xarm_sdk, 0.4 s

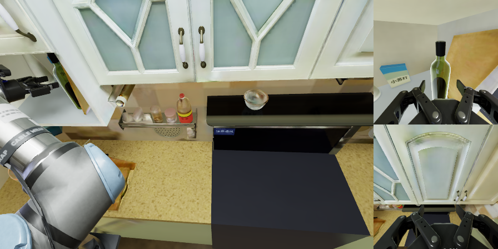R 370 -528 1194, 84 1 -55, 1 -100 0, 87. L 594 655 852, 81 -48 -34, -51 -86 0, 86. Camera -2 -1 1292, 64 14 -76, 9 -99 -11
right.set_servo_cartesian([369.7, -527.7, 1194.0, 179.9, -56.7, 0.6])
right.set_gripper_position(849)
left.set_servo_cartesian([594.5, 654.9, 852.0, 179.4, -70.1, -29.8])
left.set_gripper_position(837)

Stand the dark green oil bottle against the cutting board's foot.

left.set_servo_cartesian([588.6, 661.2, 849.8, 179.6, -69.9, -30.0])
